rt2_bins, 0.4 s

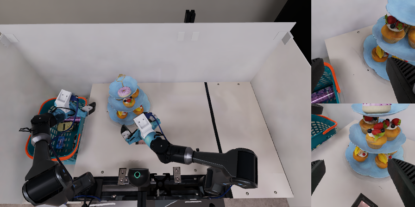R 252 57 212, 72 52 -46, 59 -81 0, 93. L 367 313 208, 77 -33 -54, -40 -92 -1, 92. Camera -93 -30 935, 52 -1 -85, -2 -100 1

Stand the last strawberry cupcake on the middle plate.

1 128 128 128 128 128 128 0 128 128 128 128 128 128 5
